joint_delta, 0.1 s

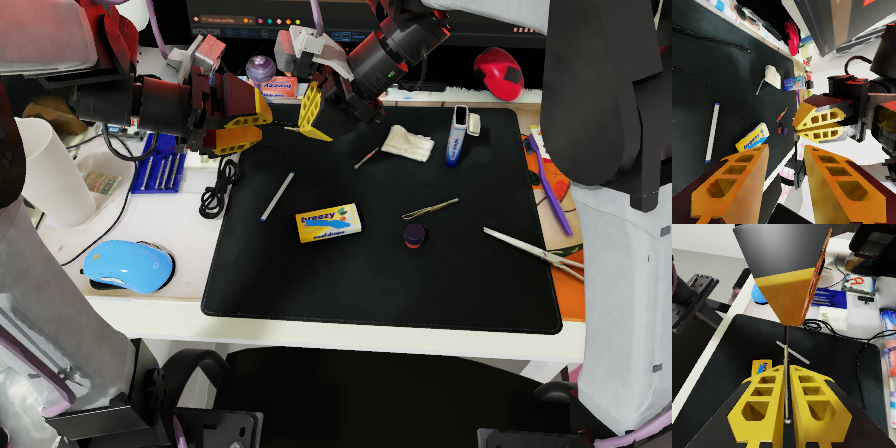R joints 26 122 102 -58 -48 -75, 349 86 142, -20 73 -66, 96 28 1, 5. L joints 13 98 64 -47 63 5, 339 148 150, 26 -85 -45, -10 -49 86, 35. Camera -81 3 544, 57 8 -81, 8 -100 -4

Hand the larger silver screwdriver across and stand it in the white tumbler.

R500500500500500500495 L495479485492516493499
